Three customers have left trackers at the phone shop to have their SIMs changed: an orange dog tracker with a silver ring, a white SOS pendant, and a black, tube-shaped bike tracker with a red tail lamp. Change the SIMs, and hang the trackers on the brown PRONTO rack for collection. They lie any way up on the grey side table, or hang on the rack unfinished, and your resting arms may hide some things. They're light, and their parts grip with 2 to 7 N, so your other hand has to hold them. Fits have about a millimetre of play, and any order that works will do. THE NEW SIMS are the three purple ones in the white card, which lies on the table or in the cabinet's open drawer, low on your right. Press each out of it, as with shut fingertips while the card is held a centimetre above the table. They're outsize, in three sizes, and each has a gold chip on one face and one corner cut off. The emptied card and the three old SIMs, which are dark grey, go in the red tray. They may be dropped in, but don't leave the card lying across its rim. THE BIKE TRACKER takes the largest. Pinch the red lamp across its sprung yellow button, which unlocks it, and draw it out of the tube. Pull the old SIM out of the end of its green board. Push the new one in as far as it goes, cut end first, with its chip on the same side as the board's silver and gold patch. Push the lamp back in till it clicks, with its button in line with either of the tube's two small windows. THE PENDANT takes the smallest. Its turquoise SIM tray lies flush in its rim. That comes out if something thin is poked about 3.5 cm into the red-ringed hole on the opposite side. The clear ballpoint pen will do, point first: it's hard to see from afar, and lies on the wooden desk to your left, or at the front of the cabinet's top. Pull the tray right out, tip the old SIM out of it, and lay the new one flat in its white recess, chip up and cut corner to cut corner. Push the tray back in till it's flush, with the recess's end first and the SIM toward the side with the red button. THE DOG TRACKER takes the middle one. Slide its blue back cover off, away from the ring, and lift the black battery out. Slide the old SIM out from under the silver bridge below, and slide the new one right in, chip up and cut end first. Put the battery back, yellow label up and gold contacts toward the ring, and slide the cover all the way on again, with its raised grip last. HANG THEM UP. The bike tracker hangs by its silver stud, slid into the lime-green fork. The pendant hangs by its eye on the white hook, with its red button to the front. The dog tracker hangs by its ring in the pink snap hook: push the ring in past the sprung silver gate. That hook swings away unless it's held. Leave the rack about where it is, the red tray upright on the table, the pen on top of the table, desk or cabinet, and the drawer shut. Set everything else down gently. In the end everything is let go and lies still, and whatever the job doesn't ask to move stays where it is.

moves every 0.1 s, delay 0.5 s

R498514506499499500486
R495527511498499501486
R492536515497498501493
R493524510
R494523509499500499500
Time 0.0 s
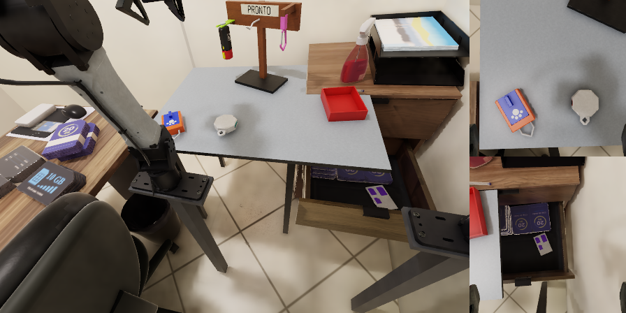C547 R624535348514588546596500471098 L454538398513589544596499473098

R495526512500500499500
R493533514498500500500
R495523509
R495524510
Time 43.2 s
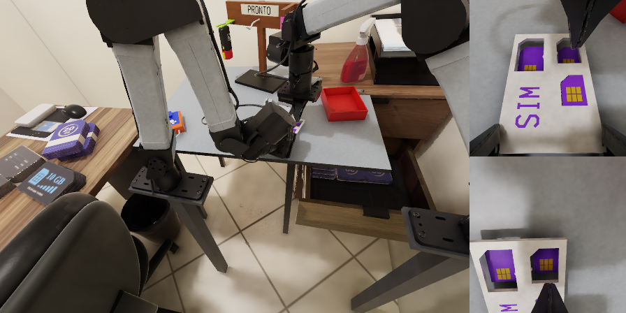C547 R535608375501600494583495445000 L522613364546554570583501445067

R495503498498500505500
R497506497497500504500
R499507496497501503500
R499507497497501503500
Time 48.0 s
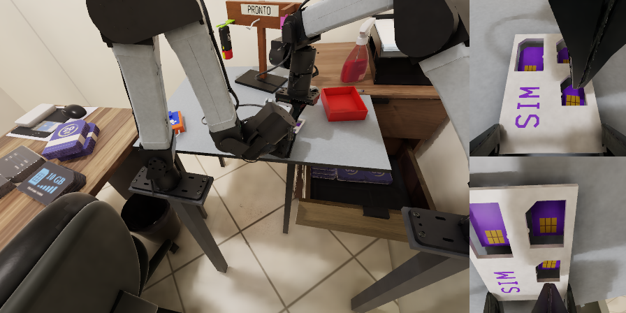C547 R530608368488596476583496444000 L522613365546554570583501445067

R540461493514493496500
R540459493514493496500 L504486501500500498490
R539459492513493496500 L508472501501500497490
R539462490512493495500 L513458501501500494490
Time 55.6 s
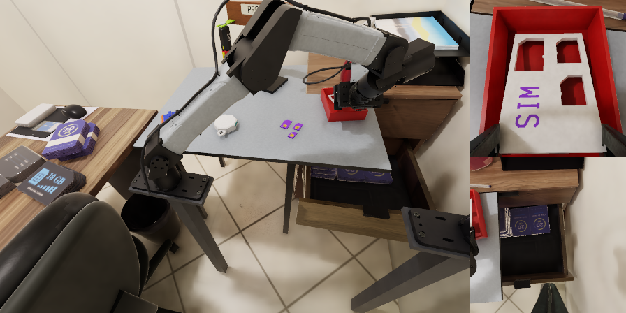C547 R624535348515587547596500471000 L573606384507575565599501489067

L501498501500499499514
L501498501500499499513
L501498501500499499511
L501498501
L501498500
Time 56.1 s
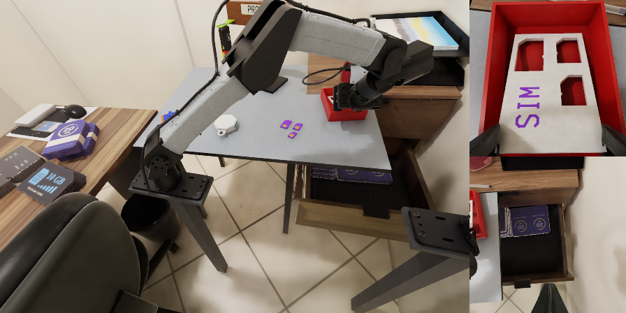C547 R624535348515587547596500471000 L573606384507576565599501488067

L501498500
L503473501501500496500
L505448501501500494500
L493434510503499494500
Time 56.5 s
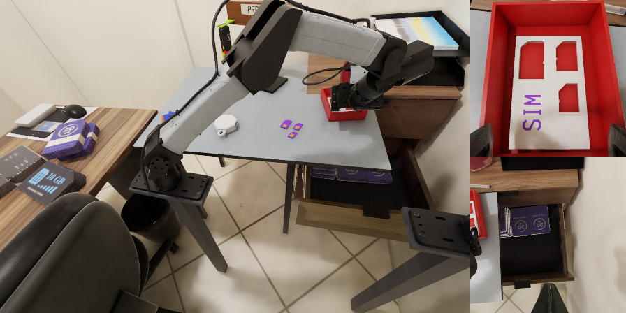C547 R624535348515587547596500471000 L573606384507576565599501488079

L482426518505498493500
L463428517508502493500
L446435517511505496500
L443450517511507499489
L447462516509509501489
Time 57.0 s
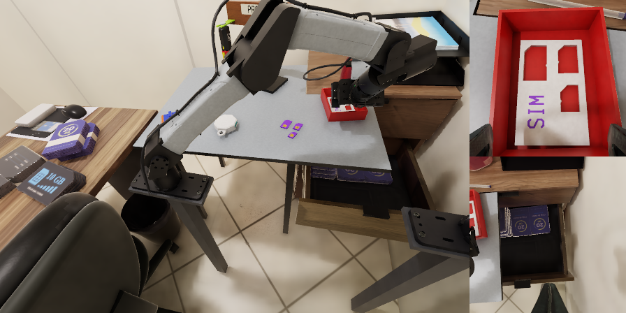C547 R624535348515587547596500471000 L573602384506576564599502488079

L452474517508509503495
L453480518507508504500
L455481518506508503500
L456480518506508502500
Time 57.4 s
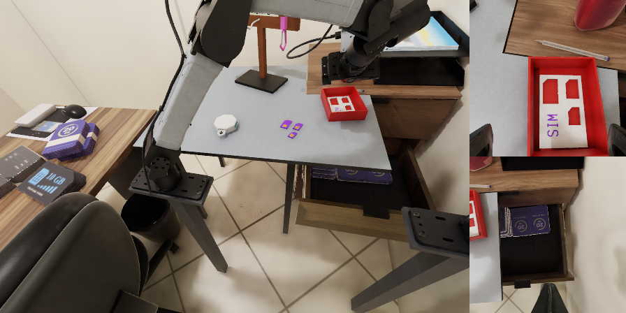C547 R624535348515587547596500471000 L564583387515571569599492486076

L467484513504507502500
L468486513504507503500
L466488514504507502500
L459487517504507502500
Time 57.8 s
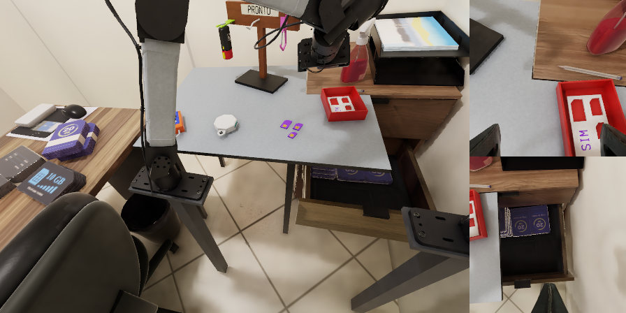C547 R624535348515587547596500471000 L549575393521565573598492480069

L469487513503506502500
L471487512503507501500
L469490513504508501500
L461489517504508501500
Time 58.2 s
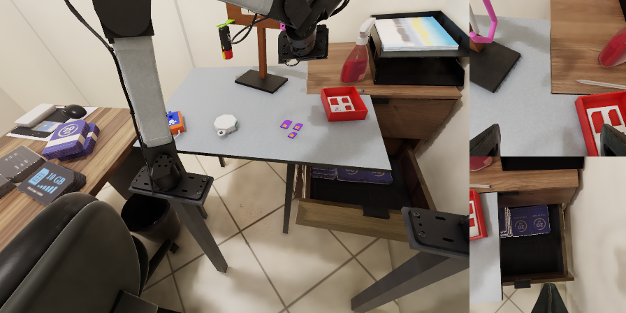C547 R624535348515587547596500471000 L539570399524561575596493475069

L471489511503507501500
L473489510504508501500
L471491511505509501500
L463490515505509501500
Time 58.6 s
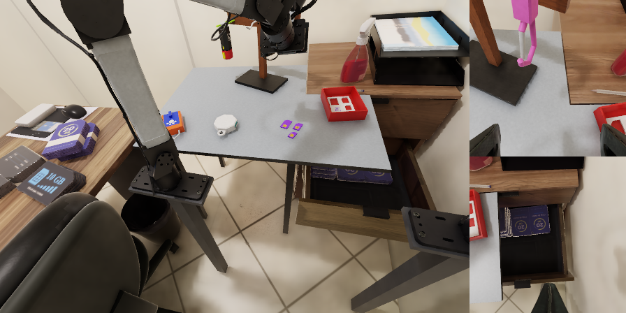C547 R624535348515587547596500471000 L529567405527558577596493471069

L473491509504509501500
L476491508504510501500
L474492510504510501500
L467490514504509501500
